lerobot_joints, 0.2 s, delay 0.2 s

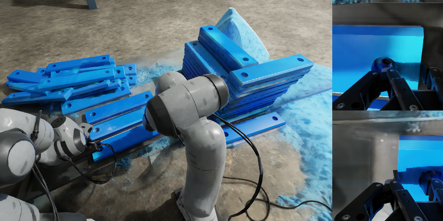R joints 46 11 -40 -153 11 171 -11, 466 -260 40, 19 -7 -98, -15 98 -10, 34. L joints -15 3 4 -157 -22 162 2, 393 195 31, 2 -12 -99, -16 98 -12, 35. Camera -129 -79 944, 59 -19 -78, -30 -95 0
{"right_j1.pos": 46.5, "right_j2.pos": 11.3, "right_j3.pos": -40.4, "right_j4.pos": -152.8, "right_j5.pos": 11.0, "right_j6.pos": 171.2, "right_j7.pos": -11.3, "right_grip.pos": 38, "left_j1.pos": -15.4, "left_j2.pos": 3.5, "left_j3.pos": 4.0, "left_j4.pos": -157.2, "left_j5.pos": -22.2, "left_j6.pos": 161.5, "left_j7.pos": 1.7, "left_grip.pos": 40}

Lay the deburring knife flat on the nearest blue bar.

{"right_j1.pos": 47.6, "right_j2.pos": 11.5, "right_j3.pos": -41.4, "right_j4.pos": -152.8, "right_j5.pos": 10.0, "right_j6.pos": 171.1, "right_j7.pos": -10.5, "right_grip.pos": 59, "left_j1.pos": -15.5, "left_j2.pos": 3.5, "left_j3.pos": 3.9, "left_j4.pos": -157.3, "left_j5.pos": -22.8, "left_j6.pos": 161.8, "left_j7.pos": 2.2, "left_grip.pos": 59}
